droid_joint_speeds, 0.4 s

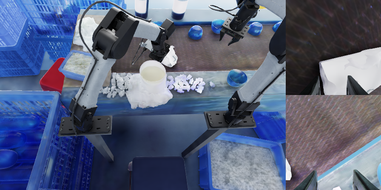R joints -4 97 83 -67 0 35, 341 -335 176, 15 -1 -99, -63 -77 -9, 41. L joints -44 132 95 -31 -1 -93, 372 -50 29, 28 -25 -93, 70 -60 38, 32. Camera -256 112 705, 51 -6 -86, -6 -100 4

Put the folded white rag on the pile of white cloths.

[0.00, 0.00, 0.00, 0.00, 0.00, 0.00, 0.58, 0.00, 0.02, -0.03, 0.06, -0.01, -0.02, 1.00]
